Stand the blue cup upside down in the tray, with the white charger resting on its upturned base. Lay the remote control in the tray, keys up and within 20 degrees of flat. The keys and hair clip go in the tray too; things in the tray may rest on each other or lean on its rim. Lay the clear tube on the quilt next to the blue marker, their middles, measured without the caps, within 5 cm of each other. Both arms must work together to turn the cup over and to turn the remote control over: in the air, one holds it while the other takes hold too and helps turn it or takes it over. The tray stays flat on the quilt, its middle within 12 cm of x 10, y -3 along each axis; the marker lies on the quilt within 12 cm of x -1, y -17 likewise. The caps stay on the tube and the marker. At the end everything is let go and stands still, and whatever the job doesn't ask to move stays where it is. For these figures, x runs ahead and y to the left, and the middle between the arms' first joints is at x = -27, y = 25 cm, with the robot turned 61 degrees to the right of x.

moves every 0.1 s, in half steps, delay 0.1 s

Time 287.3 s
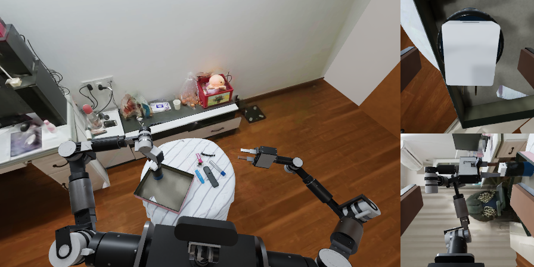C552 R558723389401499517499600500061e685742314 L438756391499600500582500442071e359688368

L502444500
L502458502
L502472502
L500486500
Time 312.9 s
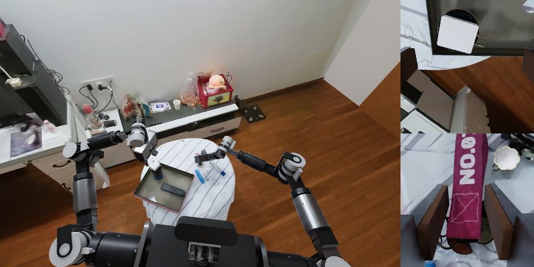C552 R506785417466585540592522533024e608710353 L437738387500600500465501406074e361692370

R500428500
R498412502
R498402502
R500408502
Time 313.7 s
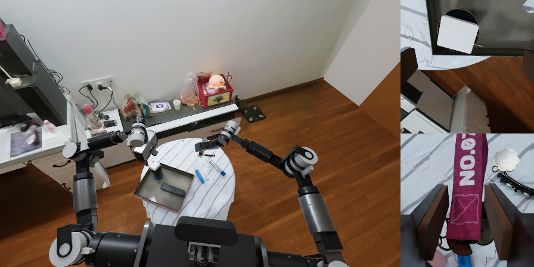C552 R506754417466585540592522532024e608694352 L437738387500600500465501406074e361692370

R500494500
hold
hold
hold
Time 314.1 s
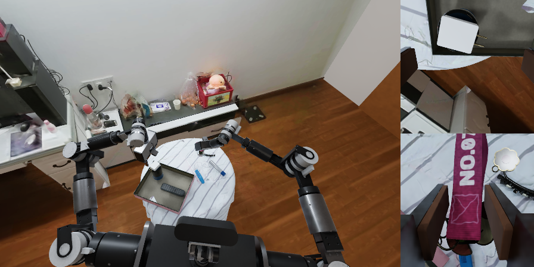C552 R506752417466585540592522532024e608693352 L437738387500600500465501406074e361692370

hold
hold
R475512473500490498490e490506499
R415538399500460496490e466524500
R357560312497428494490e443544498
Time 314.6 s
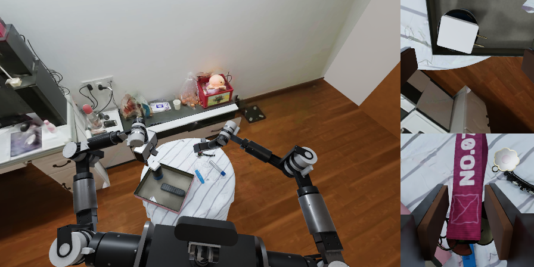C552 R501754411463585537589521541024e605694352 L437738387500600500465501406074e361692370

R341564252498412496490e427556494
R356552230498410502490e428558490
R396532260499424506490e438548489
R443514347499454506490e463530492
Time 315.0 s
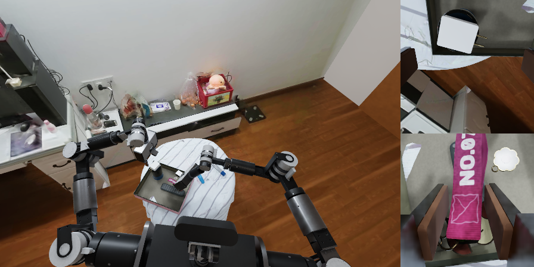C552 R470766359449586507547520586024e592704351 L437738387500600500465501406074e361692370

R482504444498484502490e485510496
R497502490
hold
hold
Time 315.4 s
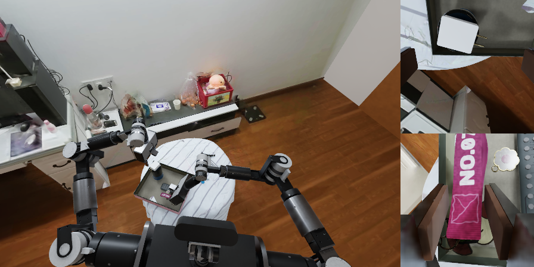C552 R465767345447585500534522591024e588708350 L437738387500600500465501406074e361692370

hold
R500510500
R500522500
R500526500
R500526500
R500516500
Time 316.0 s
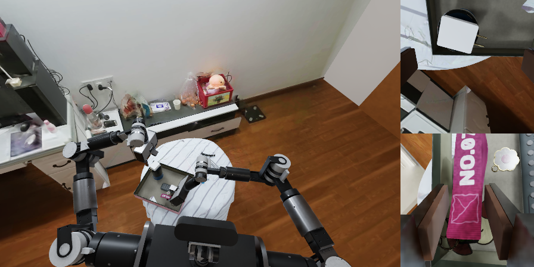C552 R465772345447585500534522591024e588710350 L437738387500600500465501406074e361692370

R500516498
R500524498
R500516500
R500516500
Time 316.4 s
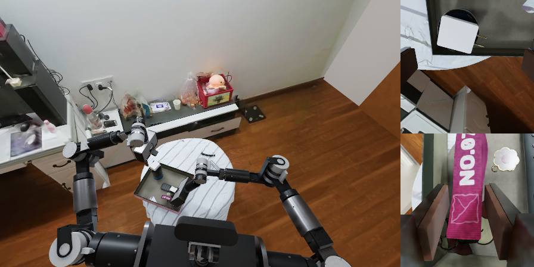C552 R465776345447585500534522591024e588713350 L437738387500600500465501406074e361692370

R500526500e500528498
R500518500e500526498
R500516498
R500524500
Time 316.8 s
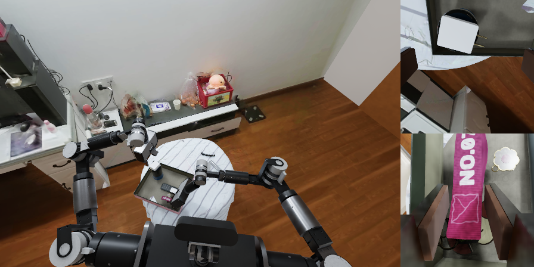C552 R465780345447585500534522591024e588717349 L437738387500600500465501406074e361692370

R502516500
R502514500
R500520500
R500518500
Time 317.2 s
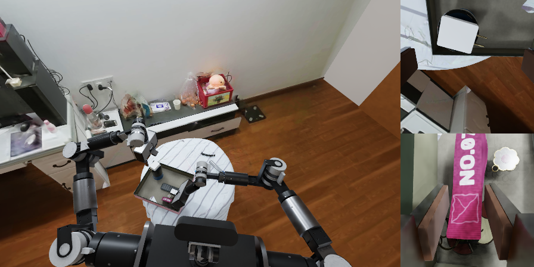C552 R465784345447585500534522591024e589719349 L437738387500600500465501406074e361692370

R500514500e500524496
R500508500500500500514e500520496
R500500498500500500514
R500500500500500500506
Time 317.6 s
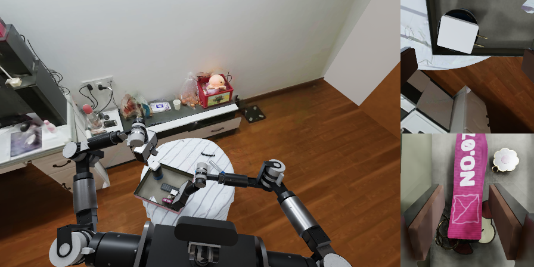C552 R465786345447585500534522591034e589723349 L437738387500600500465501406074e361692370

hold
hold
hold
R500488500
R500476500
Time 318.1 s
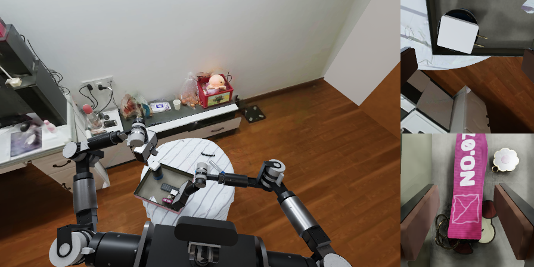C552 R465786345447585500534522591037e589722349 L437738387500600500465501406074e361692370

R500454500
R500438500
R498432502502500500525
R498428502500500500525
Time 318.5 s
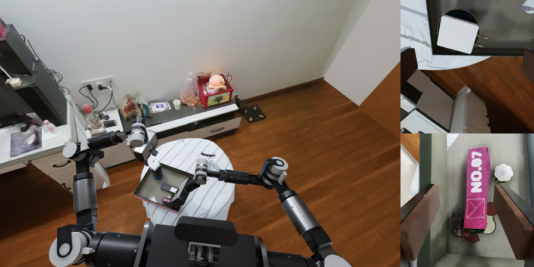C552 R465775345447585500534521592047e588716349 L437738387500600500465501406074e361692370

R500446500500500500506
R500468502
R500486500
hold
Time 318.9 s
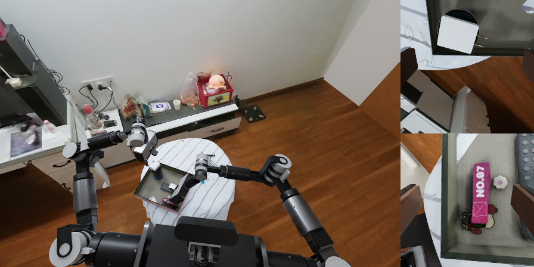C552 R465765345448585500534521592062e588710350 L437738387500600500465501406074e361692370

hold
hold
R501500512e502502500
R508500541502502500500e508502501
R518502578506502499500e517504504
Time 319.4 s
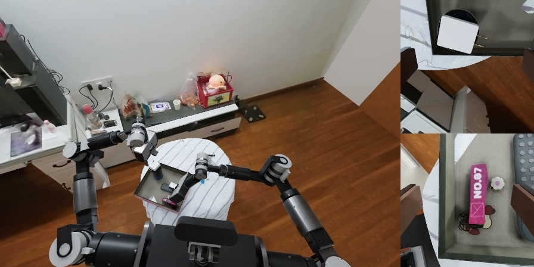C552 R465765348448585500534521592062e588710350 L437738387500600500465501406074e361692370

R532504611510502497500e523504506
R549508634510502495500e527506505
R564512650510502495500e531508507
R583516656510502495500e535508506
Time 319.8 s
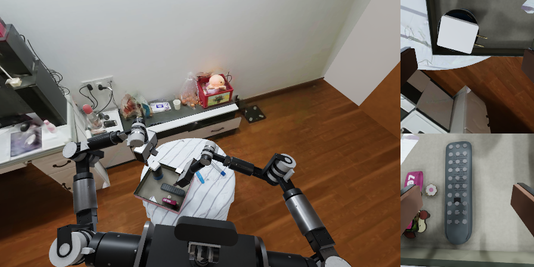C552 R474766374450586507535513593062e593711351 L437738387500600500465501406074e361692370

R599520654509502493500e537508506
R612524647507502491500e535506504
R619528632505502491500e535506504
R619530614505502491500e534508502
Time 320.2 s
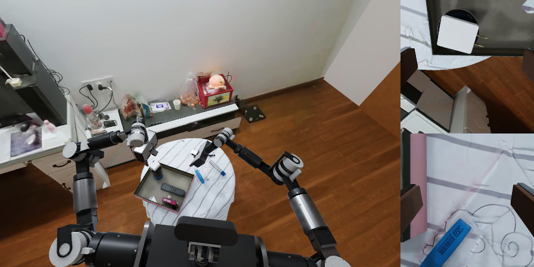C552 R497771407455588513536505593062e601713352 L437738387500600500465501406074e361692370

R613530593503500494500e530506503
R596526568502500496500e526506501
R573520546500500496500e516504500
R543512526e506502501
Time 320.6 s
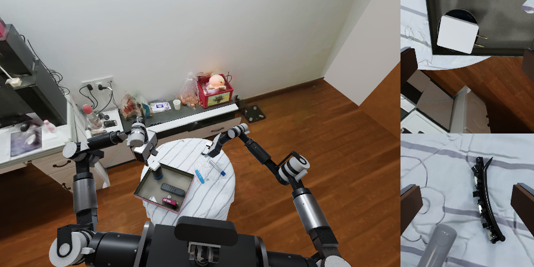C552 R520777426460590515536501593062e607714353 L437738387500600500465501406074e361692370

R513504509e502500500
hold
hold
hold
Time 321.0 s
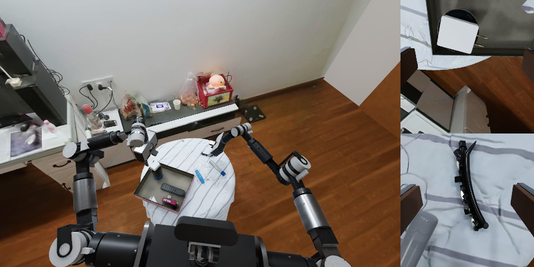C552 R523778428460590515537501593062e608714353 L437738387500600500465501406074e361692370

hold
R500510502500500500492
R498518504500500500492
R498522502500500498489
R496524502500500500491
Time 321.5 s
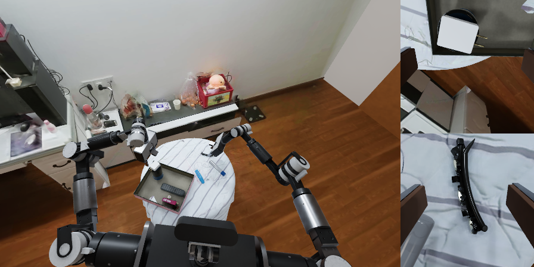C552 R523781428460591515537501593053e607715353 L437738387500600500465501406074e361692370

R496526502
R496526500
R494524501
R494524501
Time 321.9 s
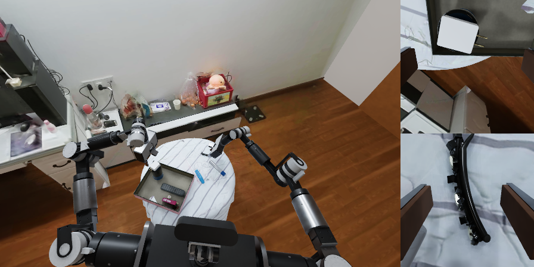C552 R522786429460590515537501593047e606718352 L437738387500600500465501406074e361692370

R496522500
R496520500
R496516500
R498512500
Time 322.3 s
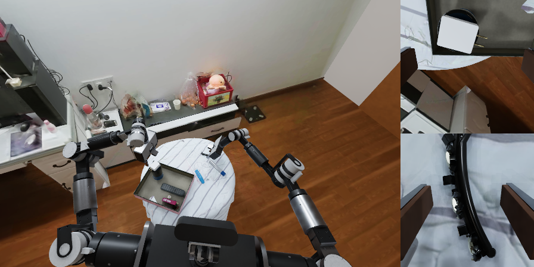C552 R521790429460590515537501593047e604720352 L437738387500600500465501406074e361692370

R500506500500498498460
R500502500500498498460
R498500500500500500471
R500500500500500500472
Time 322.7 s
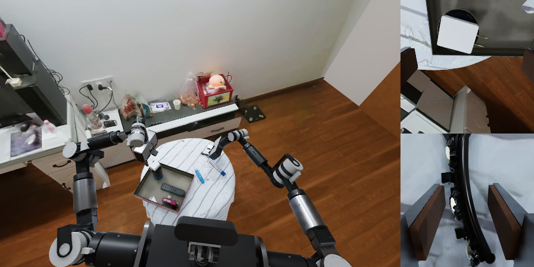C552 R521792429461591515536501593029e602720352 L437738387500600500465501406074e361692370

R500500500500500500472
R500492500
R500484500
R500466500
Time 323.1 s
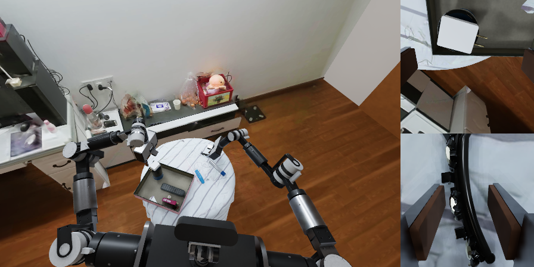C552 R521790429461591515536501593029e603719352 L437738387500600500465501406074e361692370

R500452500
R500446502
R500444502
R500458502
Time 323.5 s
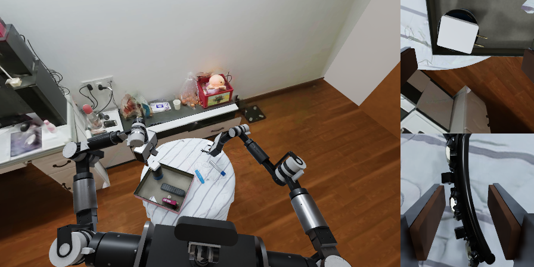C552 R521780429461591514536501593029e603714352 L437738387500600500465501406074e361692370

R500474502
R500488500
hold
hold
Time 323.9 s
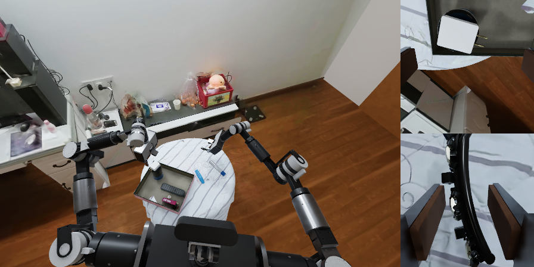C552 R521775429461591515536500593029e603711353 L437738387500600500465501406074e361692370

hold
R487498491e500500500
R454492469e492500499
R417484439502498500490e482498498
R389482407502496500490e474496497
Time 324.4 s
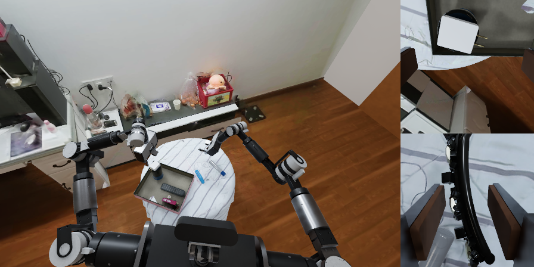C552 R514774424461591515536501593029e602711352 L437738387500600500465501406074e361692370

R379486382502494500490e465494496
R383490366502492500490e461494494
R396494360500494500490e463494492
R416498370498494500490e465494494
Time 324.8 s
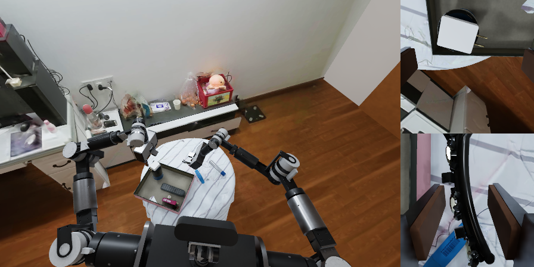C552 R488771397460591514533500594029e595710351 L437738387500600500465501406074e361692370

R440500394e473494495
R469502435e486496498
R489502477e496500498
hold
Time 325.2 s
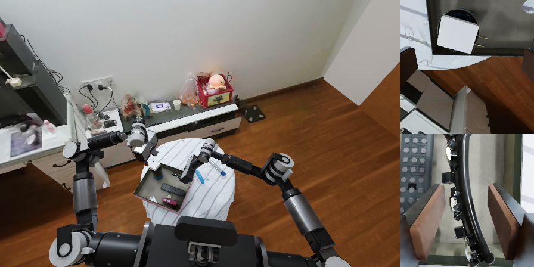C552 R478771379460591512531501595029e590709350 L437738387500600500465501406074e361692370

hold
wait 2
R500510500
R500522500
R500526500
